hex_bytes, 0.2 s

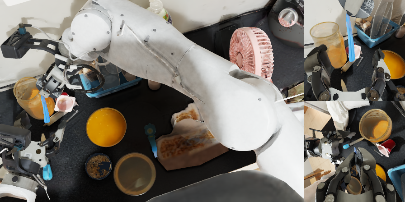R -248 708 269, -62 72 -31, 15 50 85, 2. L -259 768 225, 18 16 97, 98 2 -19, 83. Camera 896, 0 94 33, 100 0 0

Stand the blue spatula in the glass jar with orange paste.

83A7FC7A37F48097ECFFF7F98017788008008004C9
